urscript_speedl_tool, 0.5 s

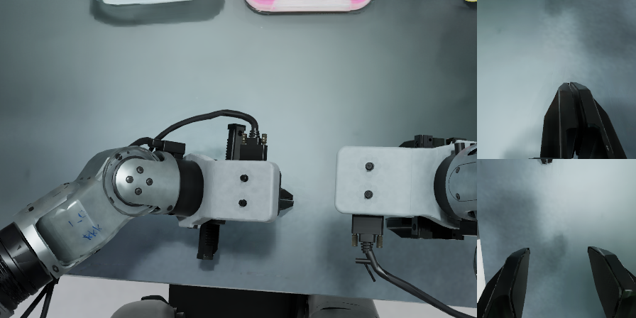R 145 635 30, -24 97 1, 8 1 100, 45. L 52 708 24, 82 57 -8, -9 -1 -100, 0. Camera 717, 1 100 9, 100 -1 0

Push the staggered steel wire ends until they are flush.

speedl(in_tool([0.000, 0.000, 0.000, 0.00, 0.00, 0.00]), a=5) # right
rq_move(114) # right
speedl(in_tool([-0.050, -0.003, -0.071, 0.00, 0.00, 0.00]), a=5) # left
rq_move(255) # left
